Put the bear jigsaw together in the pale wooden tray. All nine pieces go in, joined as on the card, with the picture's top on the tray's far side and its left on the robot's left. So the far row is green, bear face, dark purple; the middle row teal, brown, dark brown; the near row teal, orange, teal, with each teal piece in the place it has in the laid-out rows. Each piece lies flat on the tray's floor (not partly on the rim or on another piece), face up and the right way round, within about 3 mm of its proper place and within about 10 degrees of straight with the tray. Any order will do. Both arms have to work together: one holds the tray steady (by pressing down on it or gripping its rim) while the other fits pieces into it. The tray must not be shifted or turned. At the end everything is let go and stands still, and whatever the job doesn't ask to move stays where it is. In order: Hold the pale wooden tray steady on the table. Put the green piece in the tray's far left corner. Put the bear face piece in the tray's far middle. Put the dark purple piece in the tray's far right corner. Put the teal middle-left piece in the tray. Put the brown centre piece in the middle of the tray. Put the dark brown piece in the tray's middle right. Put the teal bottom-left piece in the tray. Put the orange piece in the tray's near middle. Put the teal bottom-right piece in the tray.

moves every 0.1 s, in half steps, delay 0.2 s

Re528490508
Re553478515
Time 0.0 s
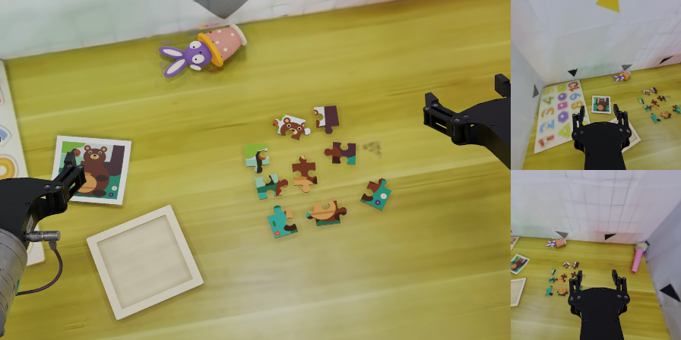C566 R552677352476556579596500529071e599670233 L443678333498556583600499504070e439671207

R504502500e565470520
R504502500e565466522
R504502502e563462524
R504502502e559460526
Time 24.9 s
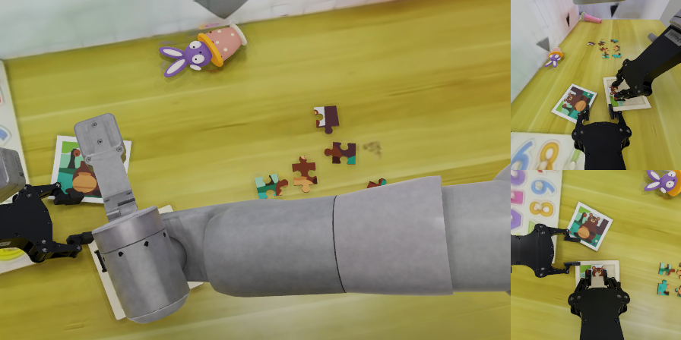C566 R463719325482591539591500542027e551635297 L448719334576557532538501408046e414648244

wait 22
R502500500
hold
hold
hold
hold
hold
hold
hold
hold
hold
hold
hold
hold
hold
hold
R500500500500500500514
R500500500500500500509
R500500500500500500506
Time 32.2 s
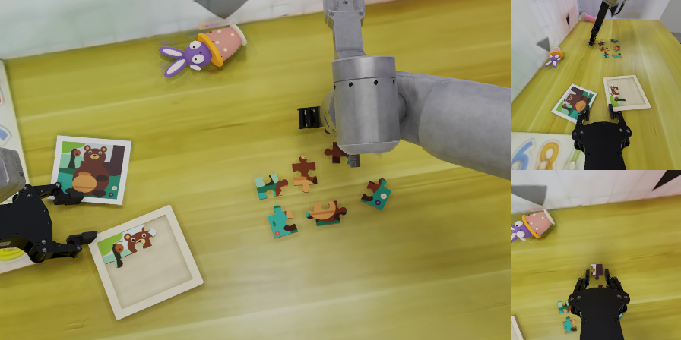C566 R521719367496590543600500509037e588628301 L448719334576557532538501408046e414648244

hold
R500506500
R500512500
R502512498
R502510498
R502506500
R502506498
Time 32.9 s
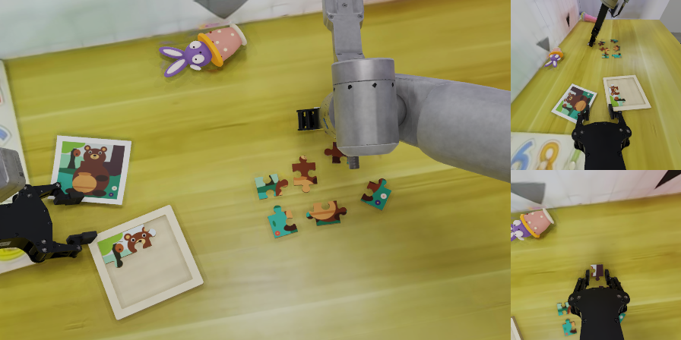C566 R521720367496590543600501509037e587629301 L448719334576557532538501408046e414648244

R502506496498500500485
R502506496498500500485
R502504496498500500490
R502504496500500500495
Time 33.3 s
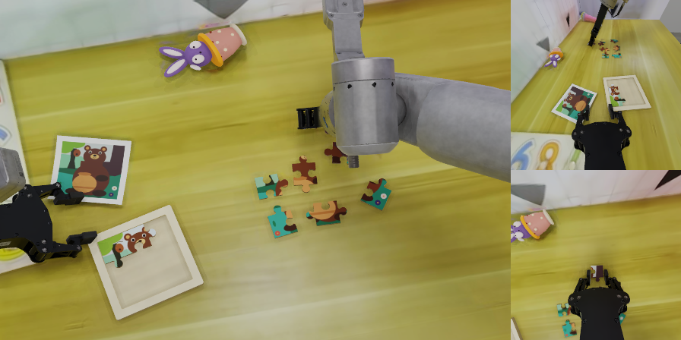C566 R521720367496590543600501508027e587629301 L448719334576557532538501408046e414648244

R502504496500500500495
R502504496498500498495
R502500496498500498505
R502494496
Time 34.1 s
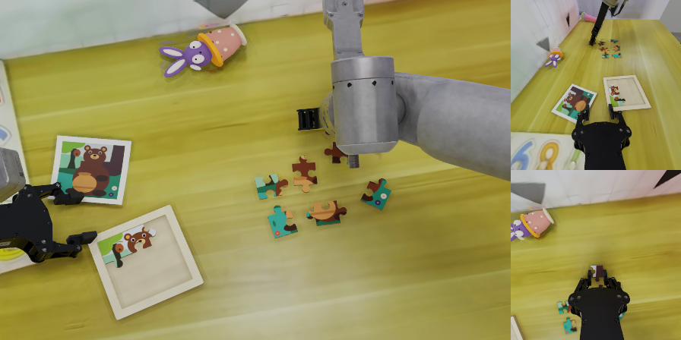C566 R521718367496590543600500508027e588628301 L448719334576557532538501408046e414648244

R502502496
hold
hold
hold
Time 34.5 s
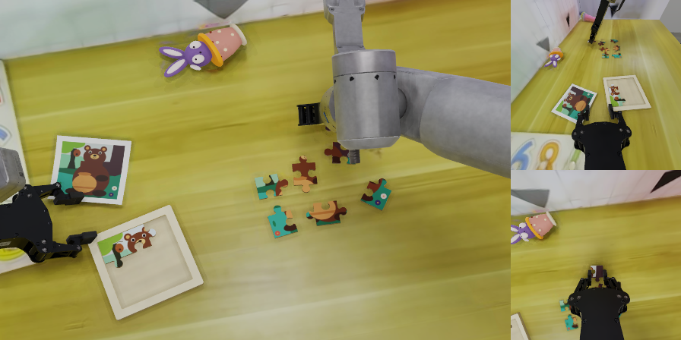C566 R521717366496590542600500508027e588629301 L448719334576557532538501408046e414648244

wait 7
R489494491500496500500
R477490483500492500500
R452488465500490500500
R431490452500488500500
R402494432500484502500
R391498419500484502500
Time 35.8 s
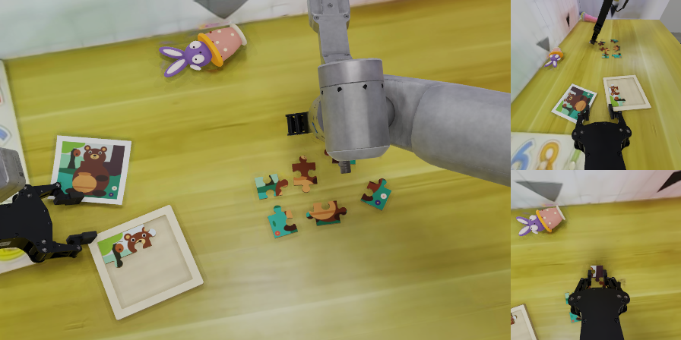C566 R513715360494590542599500514027e585629301 L448719334576557532538501408046e414648244

R383502411500482502500
R381504411500482500500
R383506411500482500500
R383508413500482502500
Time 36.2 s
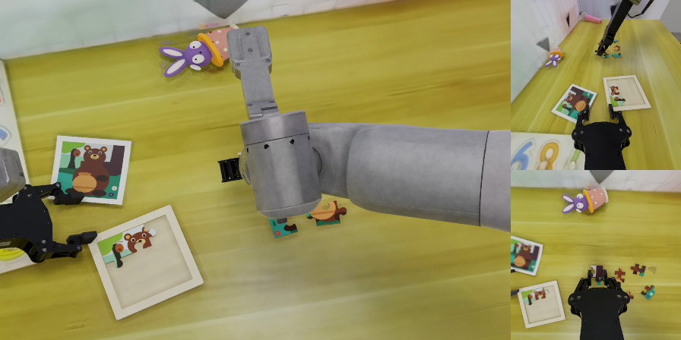C566 R492715344489590541597500525027e574632301 L448719334576557532538501408046e414648244

R406510430500486500500
R427512445500488500500e438498492
R458516469500490500500e462494496
R477514487500490500500
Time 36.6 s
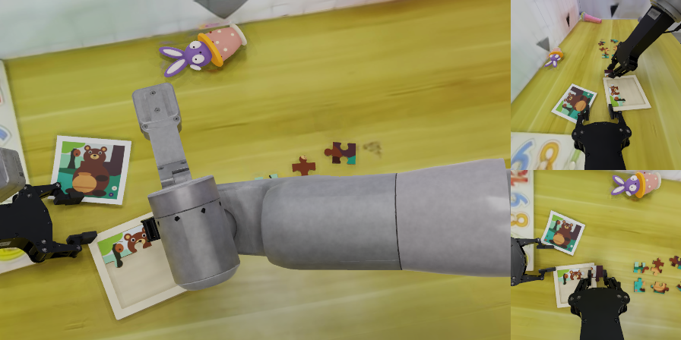C566 R473717330485590540594500535027e561634299 L448719334576557532538501408046e414648244

R492510498
R496504500
hold
hold
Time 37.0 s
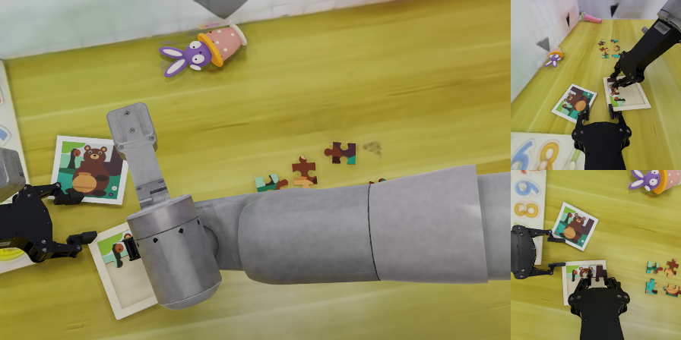C566 R470719328483590539592500539027e557634299 L448719334576557532538501408046e414648244

hold
hold
hold
hold
hold
hold
hold
hold
hold
hold
R498498500
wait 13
R500502502
hold
hold
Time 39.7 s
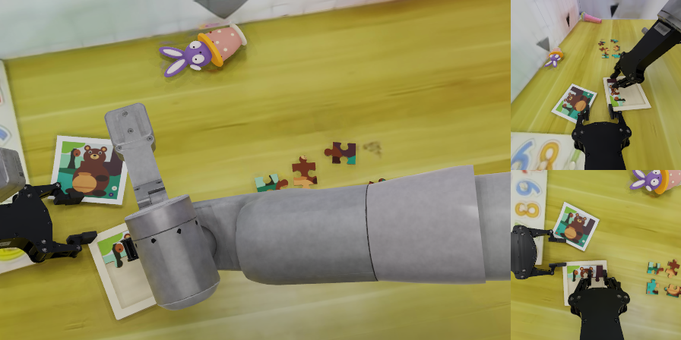C566 R470719328483590539592500539027e557634299 L448719334576557532538501408046e414648244

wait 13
R500498500
R500498500
R500500500
hold
hold
hold
hold
hold
hold
hold
hold
hold
hold
hold
R500500500500500500514
R500500500500500500509
R500500500500500500505
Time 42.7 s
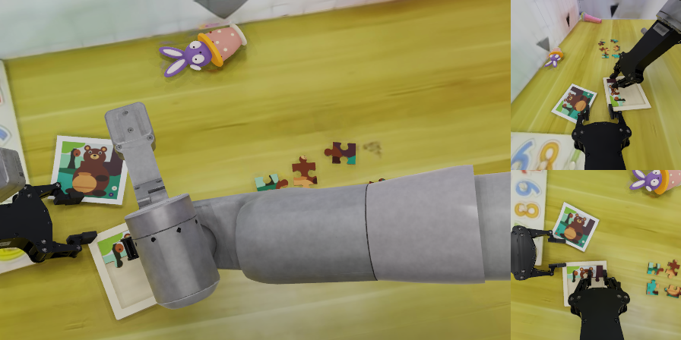C566 R469719328483590539592500539030e557634299 L448719334576557532538501408046e414648244

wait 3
R500496500
R500492500
R512484505500504500500
R525480512500508500500
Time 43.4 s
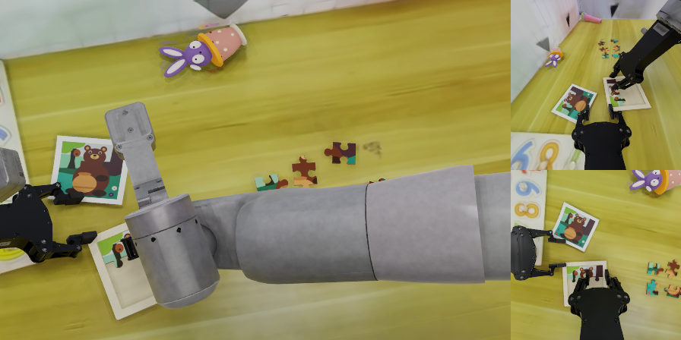C566 R470718328483591539592500539036e558634299 L448719334576557532538501408046e414648244

R555484525500512500500
R578488535500514500500
R607494549500516500500
R621498556502518500500
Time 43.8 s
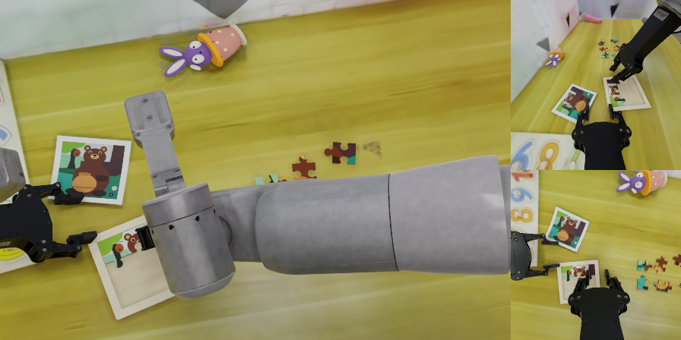C566 R478716332486591540594500533036e565632301 L448719334576557532538501408046e414648244

R605506549502518500500
R580510535500514500500
R547516519500510500500e528490502
R527522510500508500500e510496501
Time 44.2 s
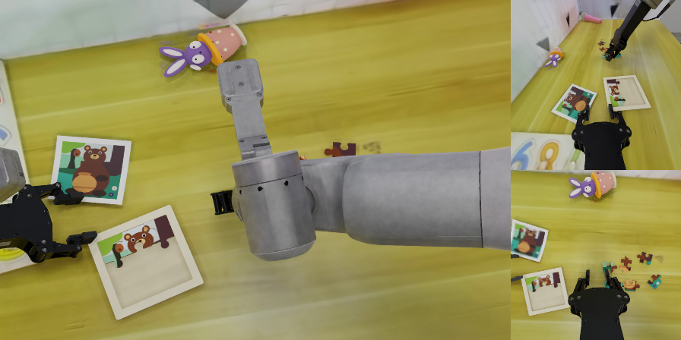C566 R498716341490590542597500523036e579631302 L448719334576557532538501408046e414648244

R512512505
R506504502
hold
hold
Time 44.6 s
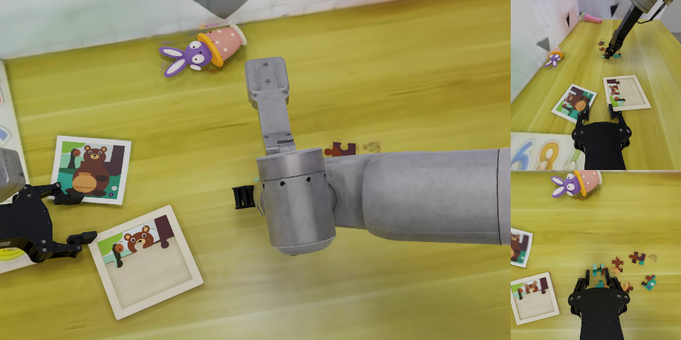C566 R501719342491590542598500519036e581630302 L448719334576557532538501408046e414648244

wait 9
R502502500
R504504498
R504506498
R502508498
R500508500
R500508502
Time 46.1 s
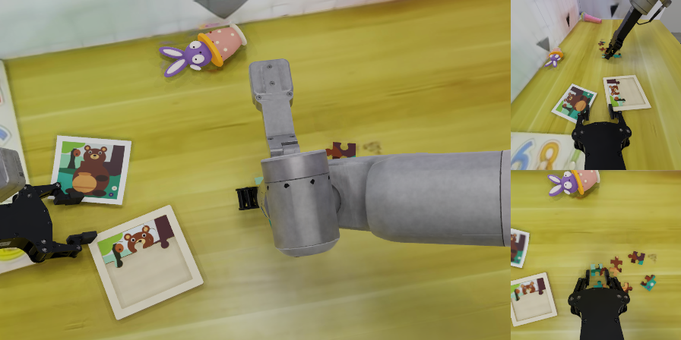C566 R502720342491590542598501519036e582631301 L448719334576557532538501408046e414648244

R500506502
R502506498
R502504498498502500486
R502504498498502500486
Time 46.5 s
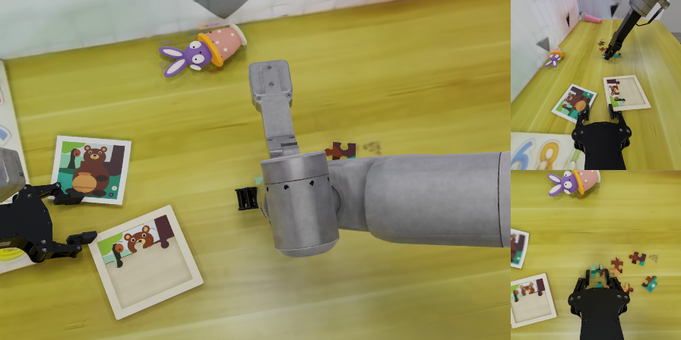C566 R502720342491590543598501519036e581631301 L448719334576557532538501408046e414648244

R502504498498500500490
R500504496500500500495
R500504496500500500495
R500504496498500500495
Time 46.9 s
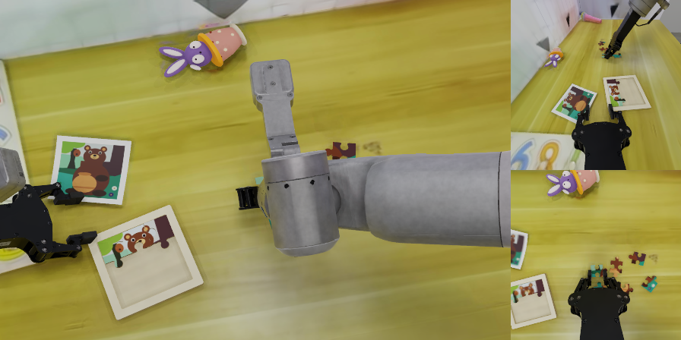C566 R502720342491590542598501519027e581631301 L448719334576557532538501408046e414648244

R500498496498500498505
R500494496
R500484498
R500474500
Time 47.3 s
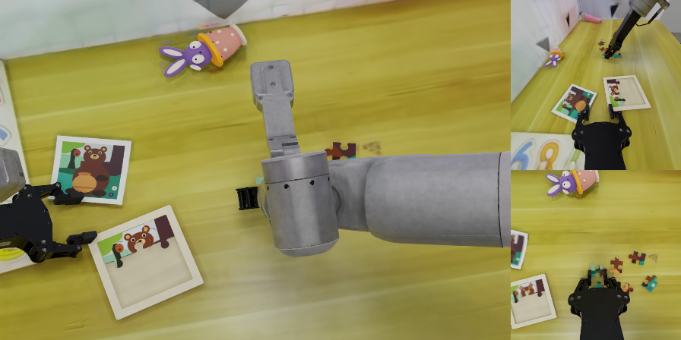C566 R503720342492590542598500518027e582631301 L448719334576557532538501408046e414648244

R500480502
R500492504
hold
hold
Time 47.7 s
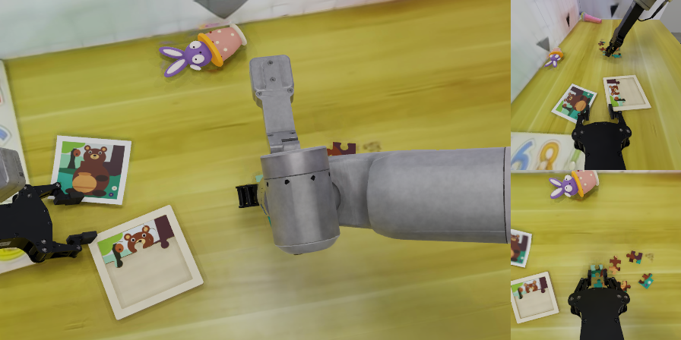C566 R502718342492590542598500519027e582629302 L448719334576557532538501408046e414648244

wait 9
R490494493500498500500
R481488487500494500500
R456488473500492502500
R440492462500492502500
R417494449500490502500
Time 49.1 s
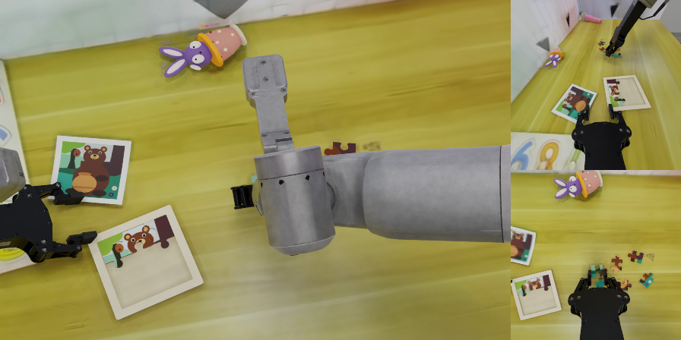C566 R499716340491590542598500521027e579630302 L448719334576557532538501408046e414648244

R407498442500488500500
R400502438500488500500
R402504438500490500500
R404508436498488500500
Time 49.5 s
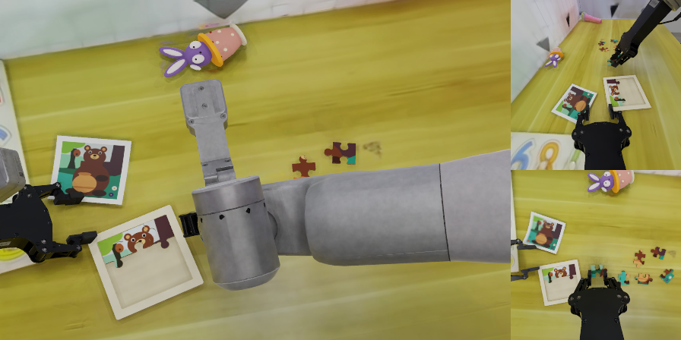C566 R482715330488590541596500528027e567631301 L448719334576557532538501408046e414648244

R404510436498488502500
R421512447500490500500
R438514458500490500500
R463516476500492500500
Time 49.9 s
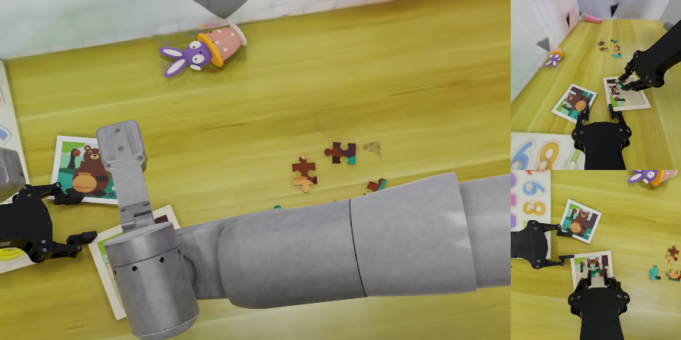C566 R464716319485590540594500535027e552634298 L448719334576557532538501408046e414648244

R481520487
R494514494
R498508494
hold
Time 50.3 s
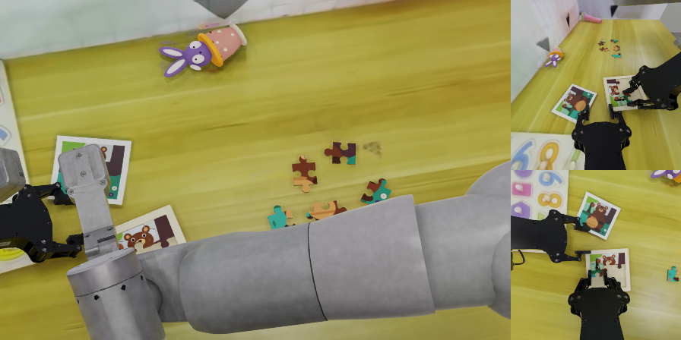C566 R459719316484590540593500538027e546635295 L448719334576557532538501408046e414648244

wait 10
R500498498
R502498498
hold
hold
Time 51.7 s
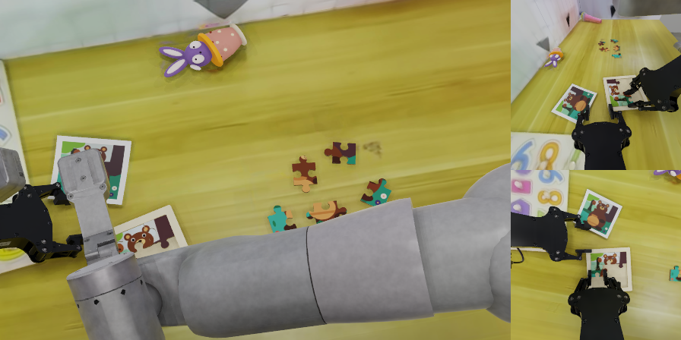C566 R459719315483590539592500538027e546635295 L448719334576557532538501408046e414648244

hold
hold
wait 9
R500500500500498500514
R500500500500498500509
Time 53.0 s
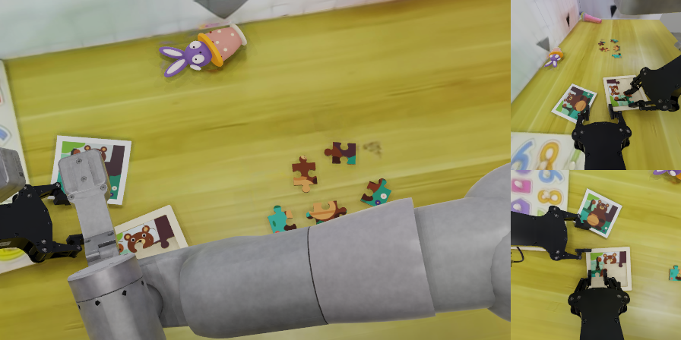C566 R459719315484590540592500538027e546635295 L448719334576557532538501408046e414648244

R498500500500498500505
R498502498
hold
hold
